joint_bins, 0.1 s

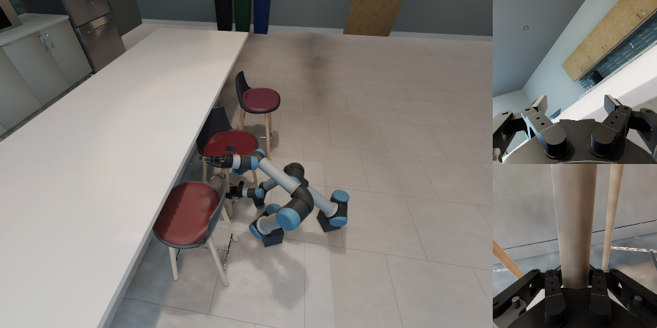R joints -121 -36 91 -219 -88 8, 310 536 280, 47 84 -28, 84 -52 -14, 15. L joints -150 -118 111 -206 -37 66, 53 665 918, 3 94 33, 79 18 -58, 85. Camera -834 661 1746, 68 -17 -71, -25 -97 0

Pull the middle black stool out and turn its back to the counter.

128 127 130 127 128 128 45 128 128 128 128 128 128 254
